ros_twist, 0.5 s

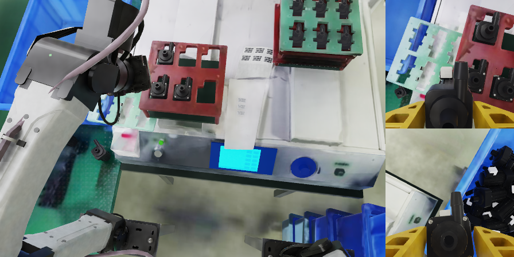R 145 -441 441, 22 -44 -87, -88 -47 2, 41. L 319 200 402, 49 14 -86, 27 -96 0, 39. Camera 54 6 880, 32 9 -94, 13 -99 -6

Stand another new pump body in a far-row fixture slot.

right_twist: {linear: {x: -0.103, y: -0.074, z: -0.054}, angular: {x: 0.22, y: 0.11, z: -0.33}}
right_gripper: {position: 0.000}
left_twist: {linear: {x: 0.097, y: -0.081, z: -0.004}, angular: {x: -0.02, y: 0.10, z: -0.21}}
left_gripper: {position: 0.000}
